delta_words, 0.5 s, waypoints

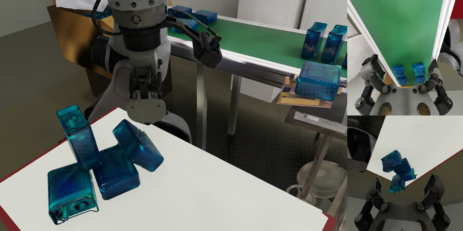R -55 270 388, 1 100 0, 2 0 -100, 121. L 290 305 1256, 6 100 -7, -75 0 -66, 121. Camera 501, -3 61 79, 100 5 0

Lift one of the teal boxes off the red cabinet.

R left 6 up 2 away 2 tipaway 0 L left 2 down 2 near 2 tipaway 0
